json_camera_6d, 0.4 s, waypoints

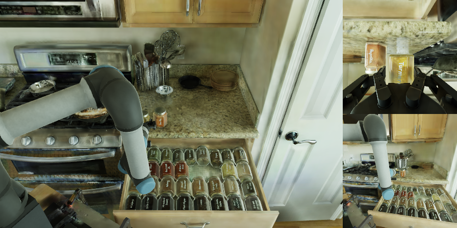R -147 37 1319, -2 -34 94, -100 1 -1, 62. Camera 917, 0 -79 -61
{"arm": {"position": [-0.147, 0.037, 1.319], "rotation": [0.008, 0.941, 0.338, -1.000, 0.014, -0.014], "gripper": 0.062}}

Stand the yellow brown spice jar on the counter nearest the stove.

{"arm": {"position": [-0.163, 0.016, 1.398], "rotation": [0.007, 0.901, 0.434, -0.999, 0.022, -0.029], "gripper": 0.022}}
